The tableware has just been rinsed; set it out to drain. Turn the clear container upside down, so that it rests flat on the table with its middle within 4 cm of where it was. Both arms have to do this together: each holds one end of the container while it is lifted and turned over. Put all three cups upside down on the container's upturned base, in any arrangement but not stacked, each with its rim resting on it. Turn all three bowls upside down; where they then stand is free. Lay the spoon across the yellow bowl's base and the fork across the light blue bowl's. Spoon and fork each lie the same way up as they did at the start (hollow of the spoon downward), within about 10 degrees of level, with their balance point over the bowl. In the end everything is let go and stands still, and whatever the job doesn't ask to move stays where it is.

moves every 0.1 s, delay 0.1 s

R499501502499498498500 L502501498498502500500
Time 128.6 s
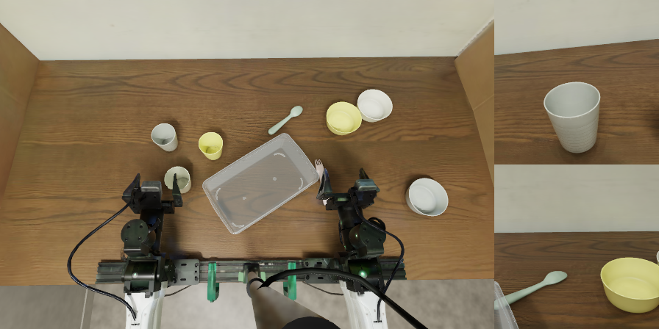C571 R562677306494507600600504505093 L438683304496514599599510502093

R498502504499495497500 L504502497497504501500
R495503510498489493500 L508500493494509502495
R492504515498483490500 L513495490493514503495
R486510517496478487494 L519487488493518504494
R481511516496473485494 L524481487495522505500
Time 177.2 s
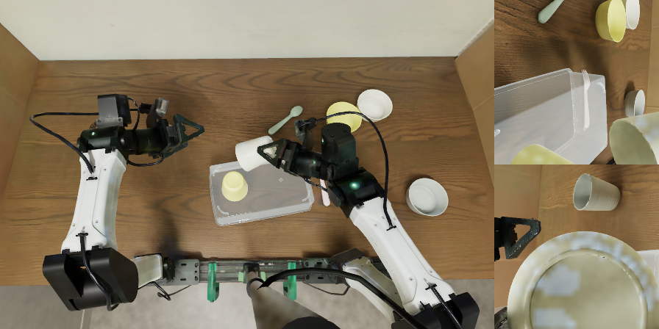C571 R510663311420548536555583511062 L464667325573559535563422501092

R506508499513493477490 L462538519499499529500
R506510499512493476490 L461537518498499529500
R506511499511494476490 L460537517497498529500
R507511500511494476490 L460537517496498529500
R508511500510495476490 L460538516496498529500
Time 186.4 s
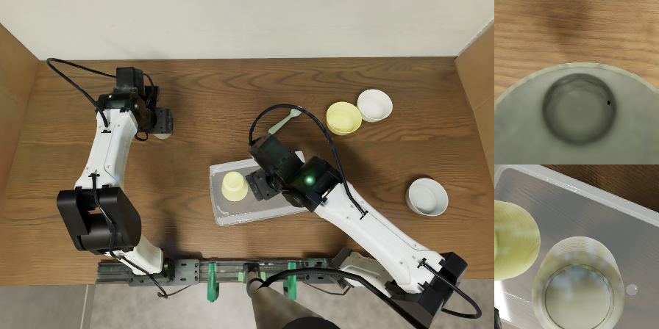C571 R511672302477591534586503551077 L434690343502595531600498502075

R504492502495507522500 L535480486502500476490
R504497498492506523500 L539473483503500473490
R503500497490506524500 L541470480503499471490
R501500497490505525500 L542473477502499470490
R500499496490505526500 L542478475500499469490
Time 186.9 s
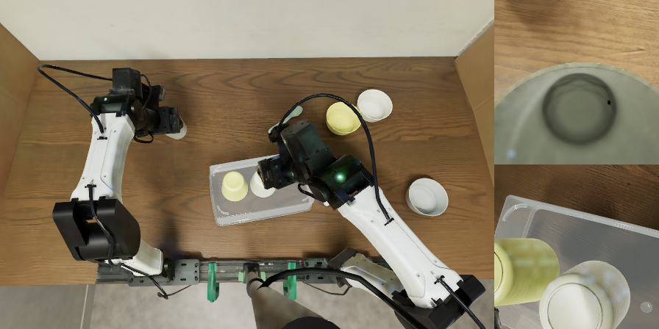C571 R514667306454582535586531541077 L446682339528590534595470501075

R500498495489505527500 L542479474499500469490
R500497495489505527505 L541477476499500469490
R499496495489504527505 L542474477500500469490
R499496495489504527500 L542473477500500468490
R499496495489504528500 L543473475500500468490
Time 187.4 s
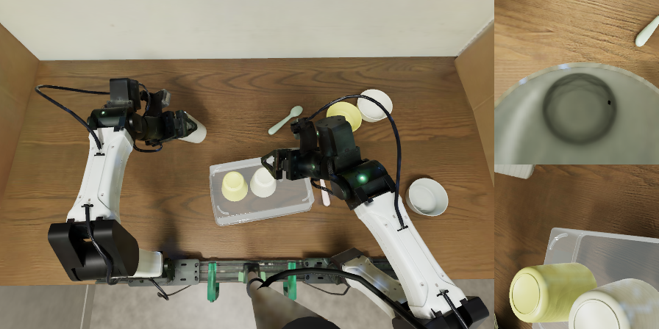C571 R516662308433565535574560530081 L459675333555576536580441502075

R499496494488504528500 L543473474499501468490
R500497493487504528500 L544474471497502468490
R500497493487504528500 L543474470496502468490
R501497494486504528500 L542475469495502468490
R502497493485504527500 L541475468493503468490
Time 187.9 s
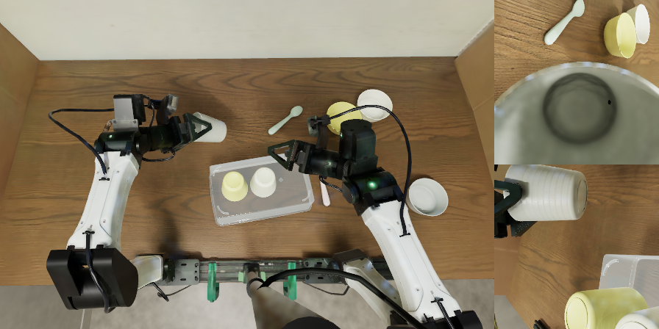C571 R517657311417540539550584521081 L474666328576550541556417497075

R502498494484504527500 L540477466491503468490
R503500494484504527505 L538480466489504469490
R503503494483503525505 L533485466486504472490
R503508493482502520500 L524493471483504478490
R502509493483502516500 L519497475483503482490
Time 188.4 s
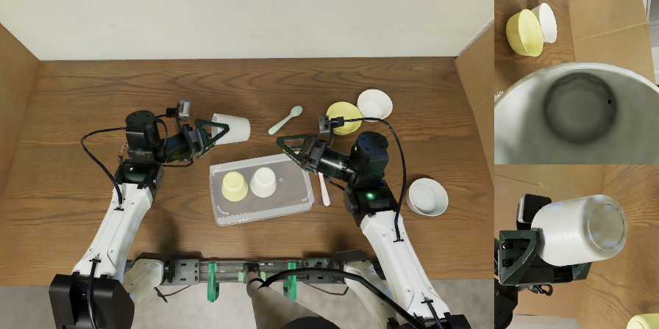C571 R518652313410515542522597514086 L487656321590519540524403492075

R503508495485502514500 L516498479487503485490
R503507496488502512500 L514498480489502488490
R504509497489502510500 L511500483490502490490
R503511497490502508500 L509501486492501492490
R503511498491502507500 L506502489494500494490
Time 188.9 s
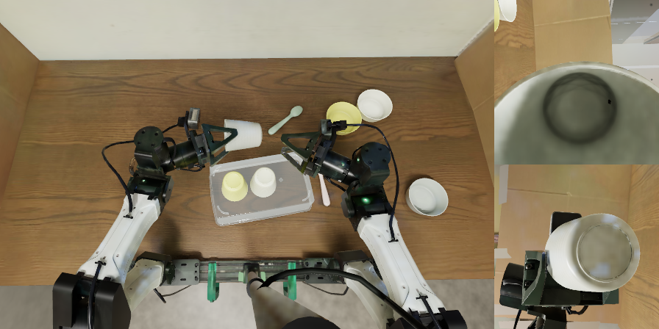C571 R519650312410505543508600506086 L493653317593507536509400498075

R503511498492502506500 L506503490495500494490
R503511499493502506500 L506501490496500494490
R504511500493502506500 L506502490496500494490
R504512501493502504500 L504505491495500496490
R503515501492502503500 L502507493495500498490
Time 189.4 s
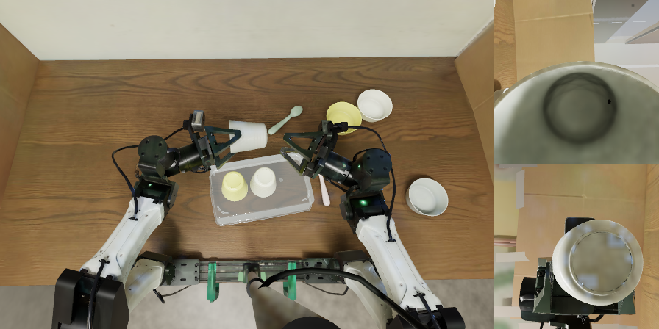C571 R519649312410499544501600503086 L496651315593501536501400499075

R503515500494502501500 L500507494496500499490
R503515500495502501500 L500506494
R503515500496501500500 L500506494
R502510500 L500506494
R501505501 L500504495
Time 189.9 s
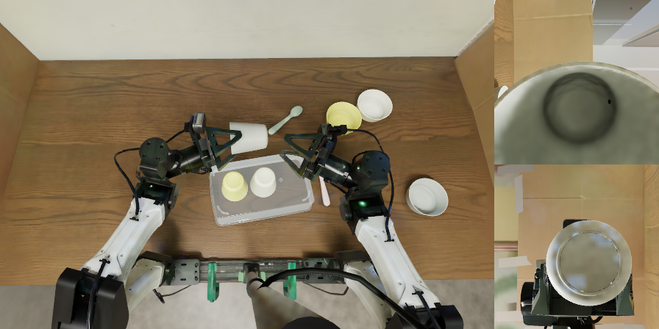C571 R520652312410501544500600498086 L496653315593502536501400502075

R500503500 L500501496
R500502500 L500499497
hold
hold
hold
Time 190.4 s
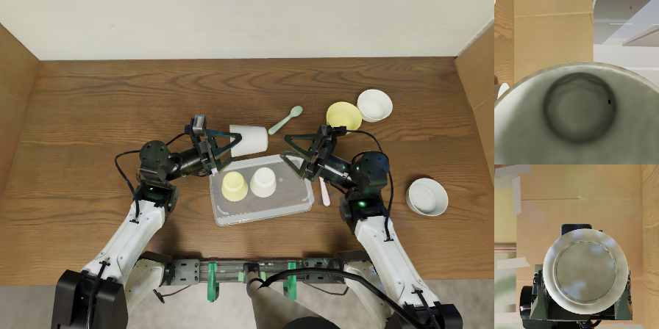C571 R520653312410501544500600498086 L496653314593501536500400502075

hold
R494501503
R488502506
R477502510
R468501511500501499500
R465496510
R467489509504504500500
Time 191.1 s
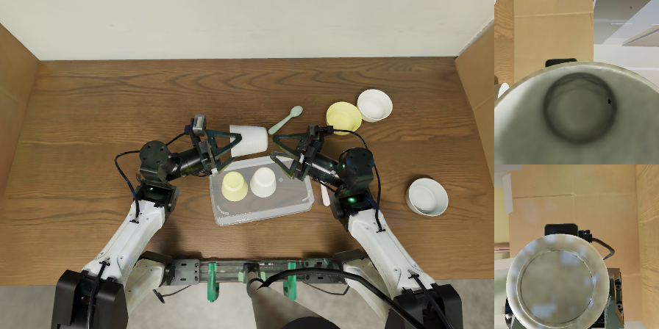C571 R511658313409505542502600492086 L496653314593501536500400502075

R473483508506504500500
R475486505504502500500 L501499498
R485487506504502500500 L501498498
R491488505504502500500 L501498498
R494489504504501500460 L501498499
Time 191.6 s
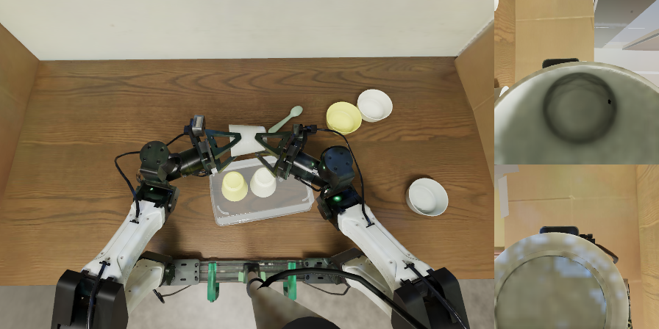C571 R504657315411504545502600495086 L496654314593501537500400503075

R494489503504501500460 L501498499
R495496502501500499460 L501496500
R495498502500500499460 L501496500
R495497501501500499460 L501497499
R495498501501500499460 L501497499
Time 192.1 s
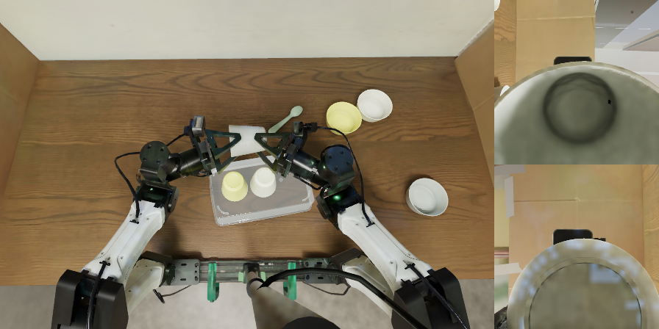C571 R503654315411502545501600497062 L495654314593502538500400504075

R495498501 L501497499
R496498501 L502496499
R496498501 L502497499502501500518
R496498501 L501496499502501500518
R496498501 L501497499502501500516
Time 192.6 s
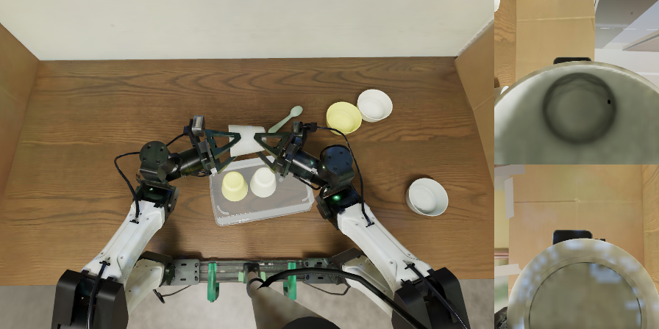C571 R502656315411503545502600496062 L496654314593501536500400503091

R498493500 L499499501
R500493500 L499499502
R500493500 L498498503
R500494500 L491499503501497502500
R500495499 L484499503501496503500
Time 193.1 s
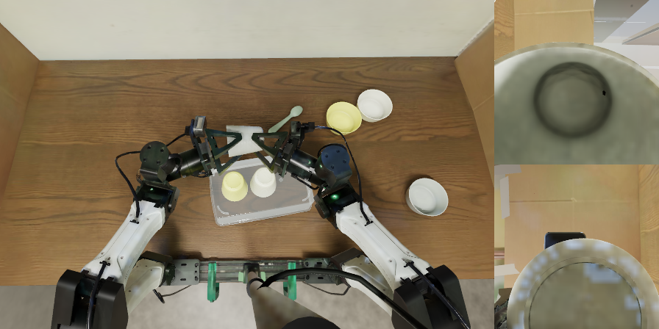C571 R502655316411503545502600497062 L496654313594502535501400503092

R505497499501499499490 L472498500503494505500
R510499498502499497490 L461498499504492507500
R509497497503498498490 L470497498505494506500
R516493497506496494490 L482497486508493508500
R521494496507493489490 L490501475507491511500
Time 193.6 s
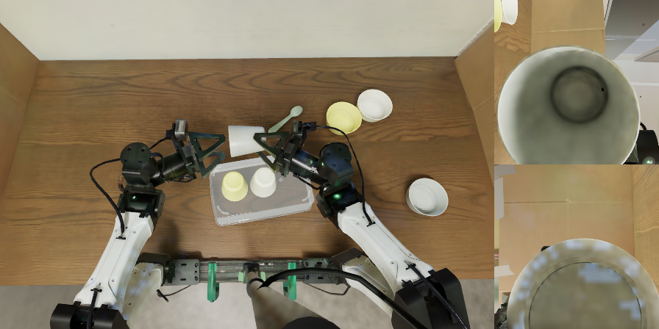C571 R504656316411508545507600495062 L486654311590509542508400504092

R522491495510491485490 L495502468509487514500
R518488492514489484490 L499508468509485515500
R512487491515489488490 L499514480506485513500
R512490492516489488490 L497520484504482513495
R514494492515488485490 L497524483501480515495
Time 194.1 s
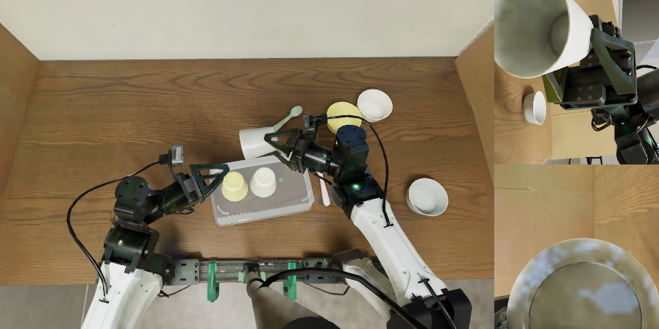C571 R512657315411525538527596500062 L488649292585515551522403493090

R512494494513490489490 L495523491500482512500
R512494497516489488490 L490519503501481510500
R514500496513489485490 L489518507500481509500
R516504497513488482490 L490517506517491521500
R517501499517487481490 L489513511535498534500
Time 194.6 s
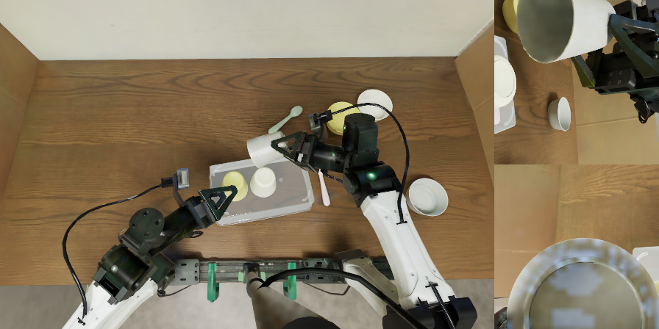C571 R518658312414542530546588510062 L490652284577521560534407489088

R518502501518487480490 L490513512548505545500
R520505502518488479490 L493513509554510551500
R521507503518489478490 L495513507556514555500
R521509503516489478490 L496513506558515556500
R522511503515490477490 L497512505559516557500
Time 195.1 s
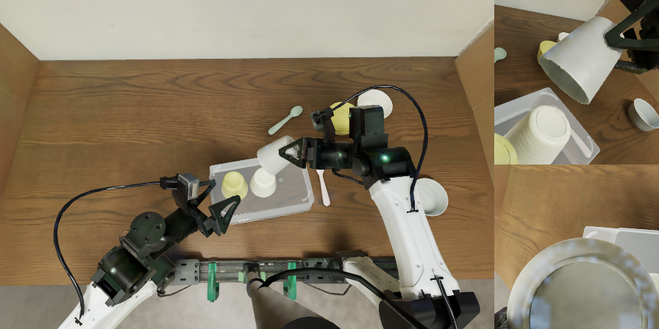C571 R524659310424560524565570531062 L488653286573522564567462436088

R523512503514490477490 L497511505559516557500
R523513502512491477490 L498511505559516557500
R523514502511491476490 L497510505559516557500
R521516501511491476490 L497510505559516557500
R519518499510491476490 L497510505559517557500
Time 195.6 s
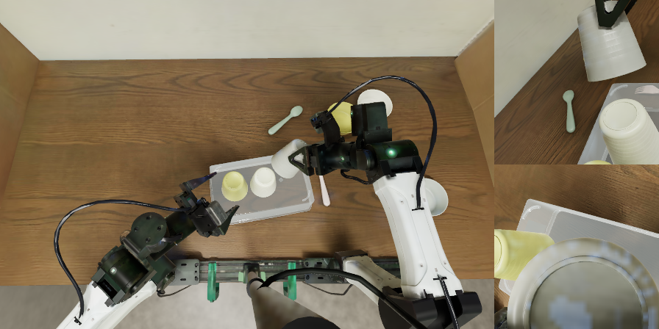C571 R532663310441576526577542548062 L488653286573522565544557431088

R513522495509491476490 L498510505559517557500
R509524492509491477490 L498510504559517557500
R505526490508493480490 L498510504542511542500
R503527491505495484490 L498510504525506526500
R502526492503497488490 L497510505511501514500
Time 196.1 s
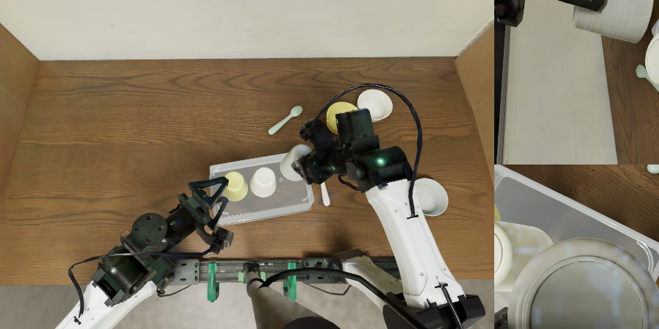C571 R533669308460586531577514562062 L488653286573522565488597480088

R502524493502499490490 L497511504504499508500
R501520492501500492490 L497511504500498505500
R500518492500500494490 L497511504499498503500
R500517493500501496490 L498510504498498502500
R500517493500501497490 L499510503497498502500
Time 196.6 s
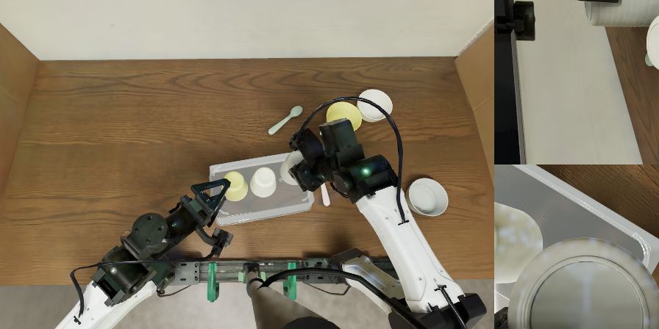C571 R532674307467588534575503566062 L488653286573522565483598486088

R499516493499501497490 L499510503497498502500
R500514494 L500509502497499501500
R501512495498502499490 L501507501
R502511495498503500490 L501505501
R501510495498503501490 L501502500
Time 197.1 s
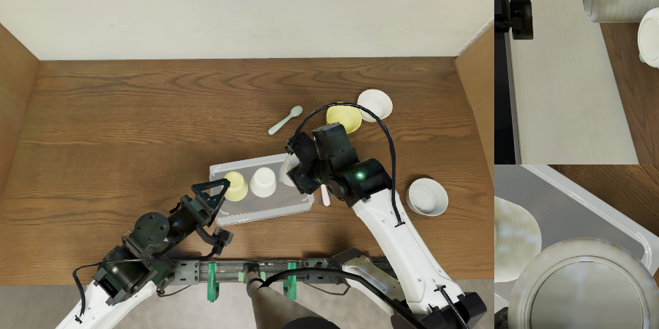C571 R532676306469589534574499567062 L487655287571524566481597484088

R501510495498503501490
R501510495497503501490
R500508496498502501490
R500504497
R500502498
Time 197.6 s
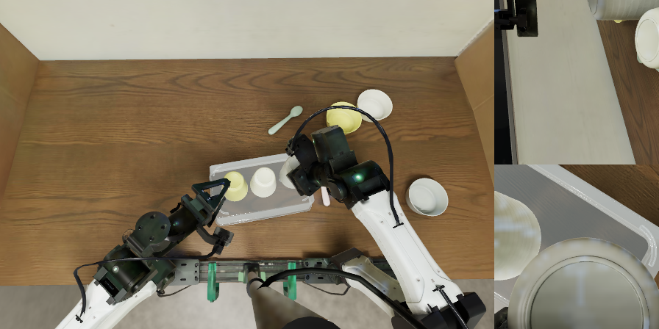C571 R532678305470589534575501566062 L487655287571525566482597483088

hold
hold
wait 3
R501505499499500499490
R503509498498500499490
R506517495496500498490
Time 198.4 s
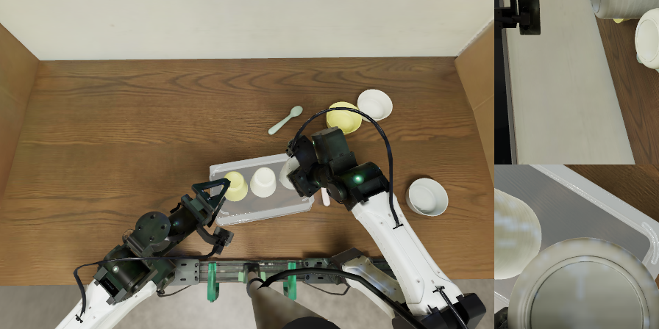C571 R532680304470590533576501565062 L487655287571525566482597483088

R508522494495500498490
R507521495496500498490
R505518498
R504513500
R505515498498500498490
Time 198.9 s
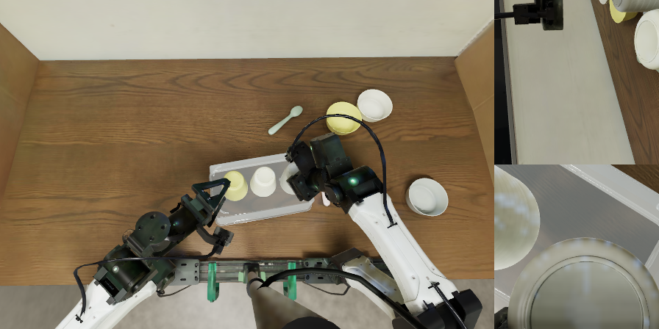C571 R533685303471590532576502565062 L487655287571525566482597483088

R505514498496500498517
R506513497495500497517
R506513497495500497515
R505507499497500498500
R505506499
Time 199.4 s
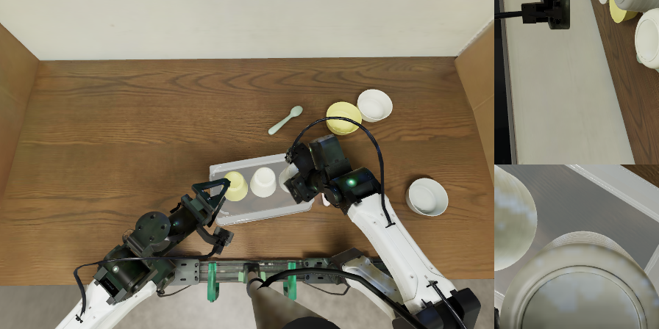C571 R533687303471591531576502565077 L487655287571525566482597483088

R505505499
R504497500498501499500
R502489501498503499500
R500467508499507502500
R499446517500512506500
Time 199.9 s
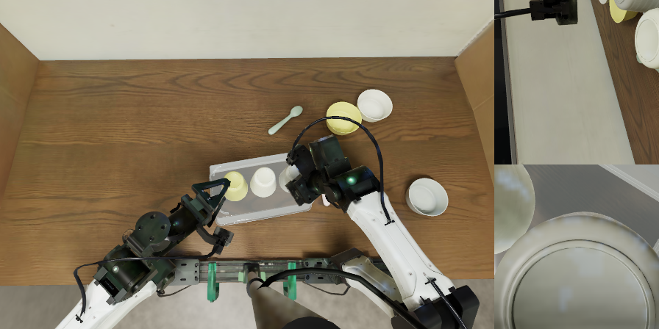C571 R535687300474593525577504564077 L487655287571525566482597483088

R506441527500516511500
R514448530498519514500
R520466531495519514493
R520477531496518514493
R514485524497513511500
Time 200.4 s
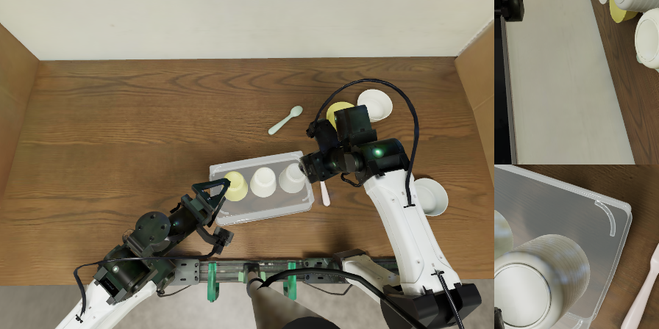C571 R544672312472592527589515542072 L487655287571525566482597483088

R514493522499512509495
R517498525500512506495
R522502530501514505500
R523506532502515503494
R524507532502515502494
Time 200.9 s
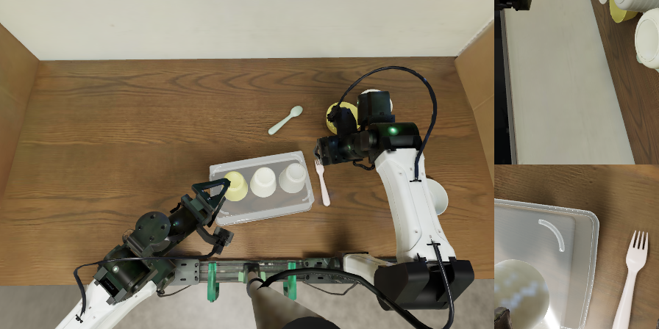C571 R553676320473592528595520525064 L487655287571525566482597483088

R525510531502515501500
R518507522501512500500
R520507522501513499495
R524509525502514499495
R531514530501517499500
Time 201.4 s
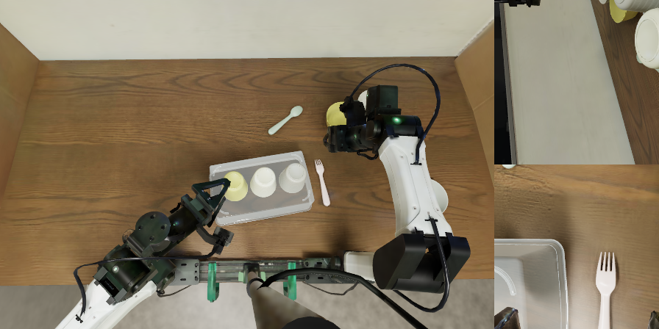C571 R561682330478592532597520510058 L487655287571525566482597483088

R523510521500513499500
R523508522500513499494
R525506528502514499494
R532509533503517499500
R524503526503513499500
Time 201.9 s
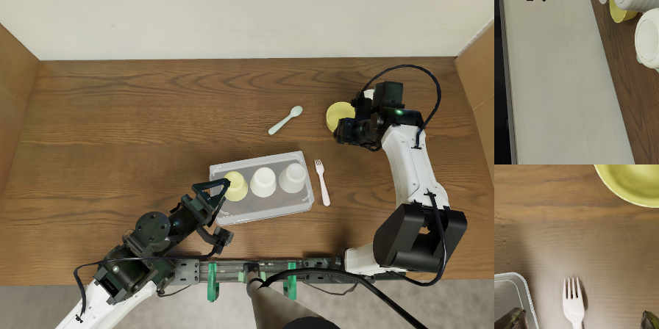C571 R571691337484593532598519493053 L487655287571525566482597483088

R524502526503514500495
R527502531504515499495
R533506536503517499500
R524503526502513500500
R524504526503514499494
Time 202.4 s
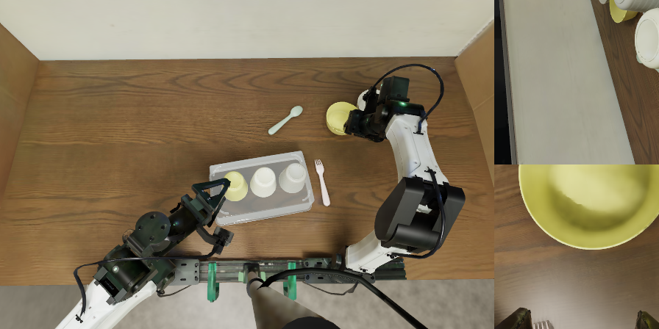C571 R581698345490594532596518477048 L487655287571525566482597483088

R526503530504515499494
R530506533504516499500
R525504525503513499500
R520504520503512499500
R516502520504510499500
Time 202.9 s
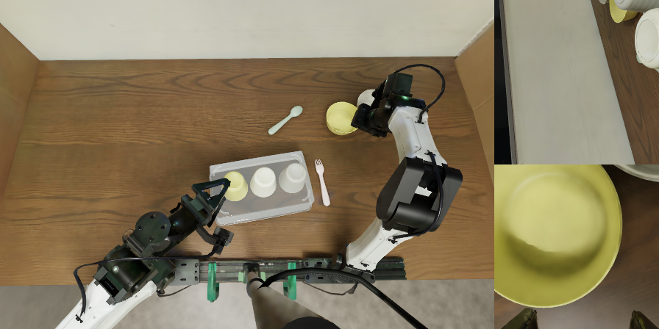C571 R588703352495594533591517463043 L487655287571525566482597483088

R515503520504510499500
R514504517503509499500
R513501516503508499500
R512499516504507499500
R511498515504506499500
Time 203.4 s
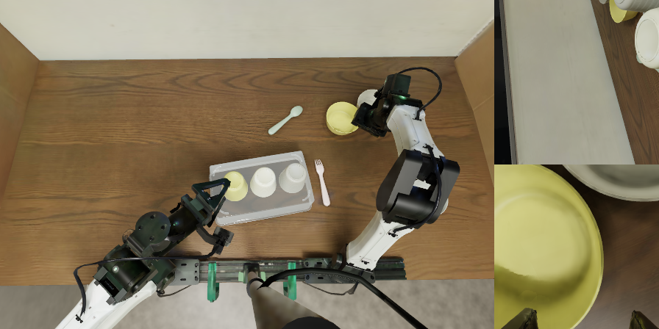C571 R591708355498594533588517456043 L487655287571525566482597483088

R509499514504505499500
R508501513503505499500
R507500511503504499500
R506499510503504499500
R506496509503503499500
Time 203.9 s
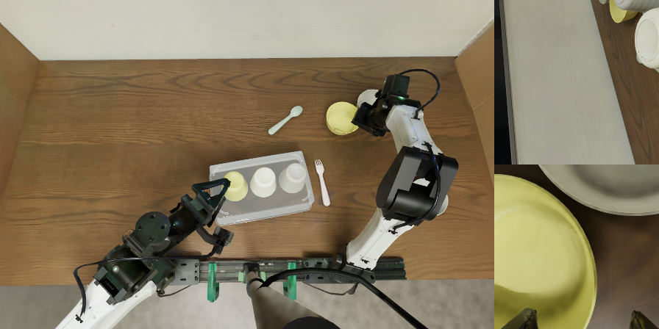C571 R592710356499594534587517454043 L487655287571525566482597483088

R505497508502503499500
R505497507502503499500
R505497507502503499500
R504496508502502500500
R503496507
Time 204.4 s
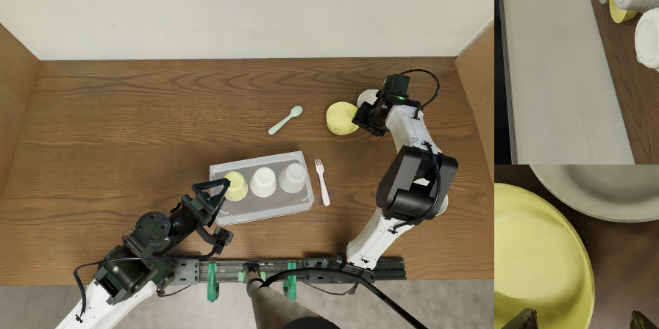C571 R593710357500594534586517453043 L487655287571525566482597483088

R502496505
R501497502
hold
hold
hold
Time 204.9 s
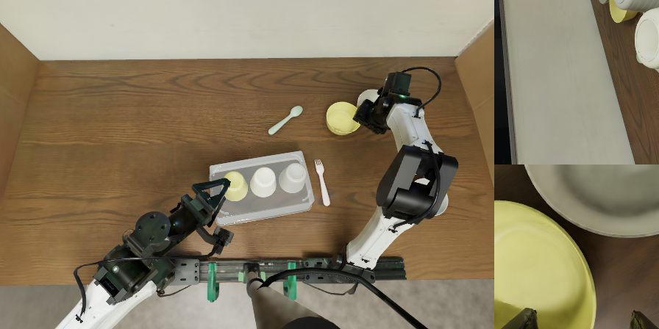C571 R594709358501593536586517452043 L487655287571525566482597483088

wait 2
R499508497
R499515494498500501500
R498528493497500501500
R496542489495500501500
R495544487494500502500
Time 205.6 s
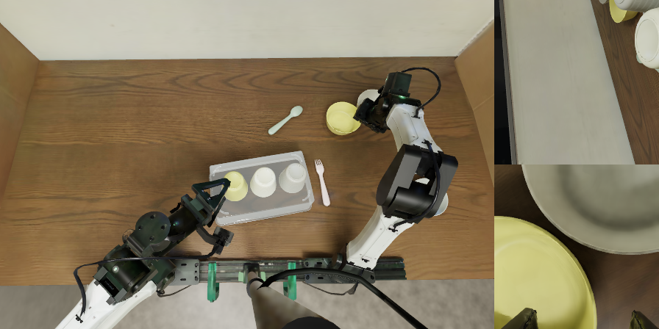C571 R594712360502592538586518452043 L487655287571525566482597483088

R495539485494500502500
R496525488496500501500
R496515489497500501500
R496511490497499501460
R496511490497500501460
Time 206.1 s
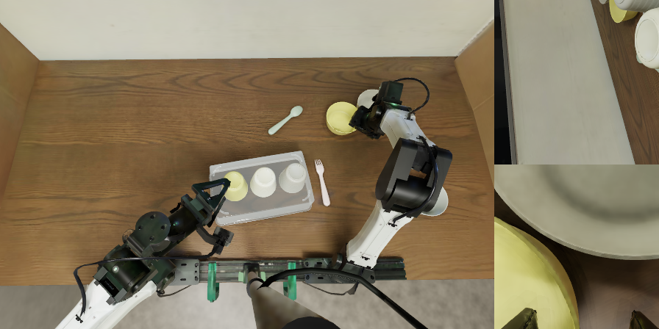C571 R594719359501593536586518452018 L487655287571525566482597483088

R496511490497500501483
R496511490497500501500
R496511489496500501500
R496512489496500501500
R496512490496500501496
R496512489496500501496
R494508490497500500496
R492505490
R489498490498500500496
R487491490499499500496
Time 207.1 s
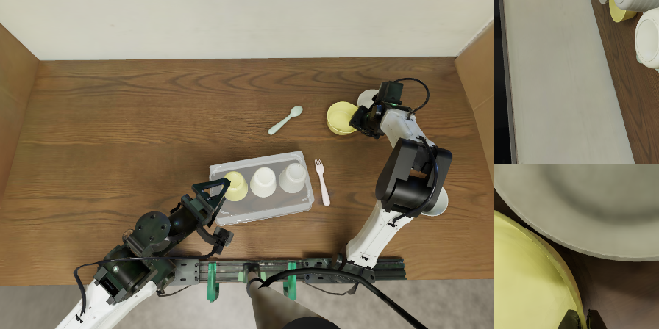C571 R594719359501593536586518452005 L487655287571525566482597483088

R489473490
R489455492
R491443499
R495435512508499497496
R495447513509499497496
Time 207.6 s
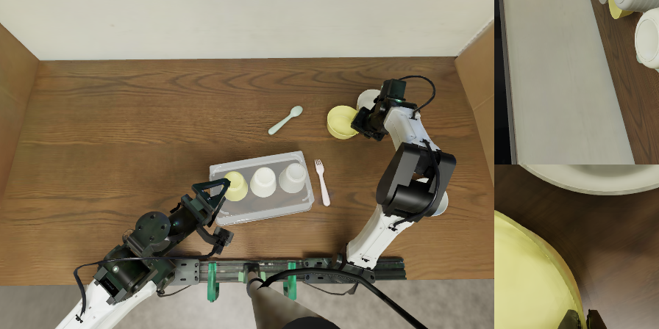C571 R593711354499595530585516450005 L487655287571525566482597483088

R494463509507499497496
R492477505504498498496
R492481503503498498496
R493480504504498498496
R493480505504498498496
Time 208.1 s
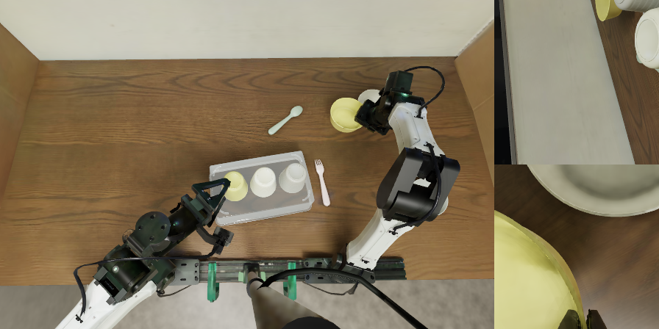C571 R593707356501595533585517450005 L487655287571525566482597483088

R494481505504498499496
R497485504503499499496
R499492502
hold
R500502499
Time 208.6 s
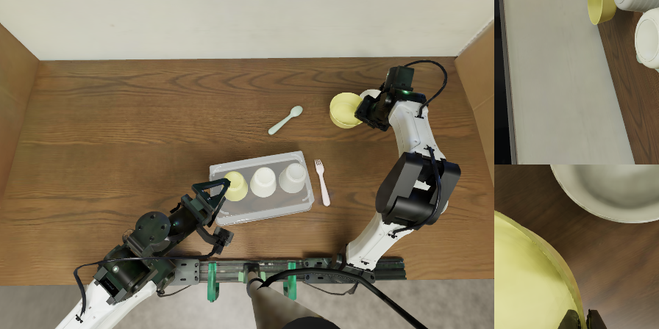C571 R591701357501593536586517452005 L487655287571525566482597483088

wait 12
R494499497500498501496
R488496495499497502496
R476490489499493504496
R465483486500489505496
R465481488502489505496
R462483484501487506496
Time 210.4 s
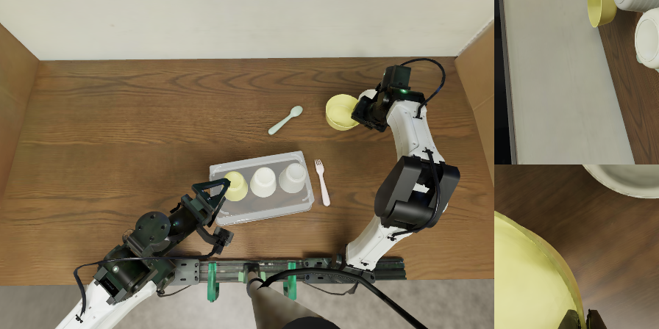C571 R585696354497594535588519457005 L487655287571525566482597483088

R459489480499486507496
R459492478497486507496
R457489479498485507496
R457488478499484507496
R458488479499484508496
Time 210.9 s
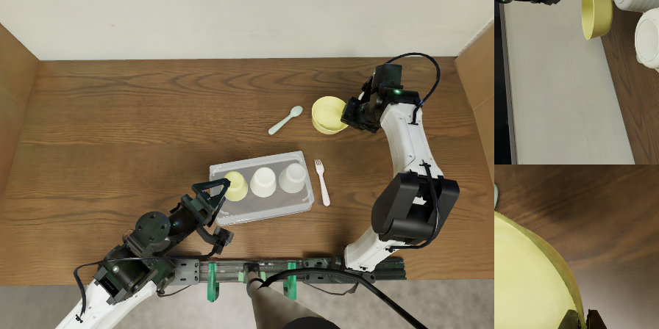C571 R571690348487594532593523471005 L487655287571525566482597483088

R457488478499484508496
R456488478499484508496
R458488478499484508496
R458488477499484508496
R457487477499484508496
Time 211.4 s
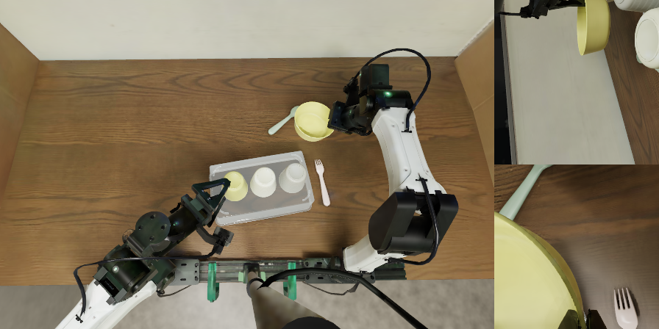C571 R557683340475593528595529487004 L487655287571525566482597483088

R458487478499485508496
R458485479499485508496
R458483480500484509496
R459481482501485509496
R458477483502484509496
